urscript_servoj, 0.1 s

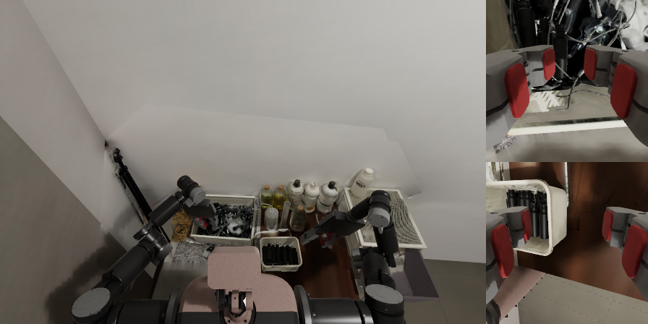R joints -45 68 -103 118 74 -130 -121, 355 -334 154, 4 37 -93, 0 -93 -37, 95. L joints -153 -105 139 -46 -40 94 -36, 495 179 52, 4 -13 -99, -22 -97 11, 42. Camera -126 -27 1223, 69 2 -73, 0 -100 -2
servoj([-0.7872, 1.1793, -1.8053, 2.0607, 1.2874, -2.2730, -2.1174]) # right
rq_move(27) # right
servoj([-2.6630, -1.8410, 2.4211, -0.8101, -0.7011, 1.6384, -0.6226]) # left
rq_move(153) # left

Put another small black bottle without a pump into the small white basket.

servoj([-0.7877, 1.1786, -1.8082, 2.0553, 1.2886, -2.2757, -2.1233]) # right
servoj([-2.6484, -1.8387, 2.4238, -0.8021, -0.6991, 1.6242, -0.6047]) # left
rq_move(158) # left
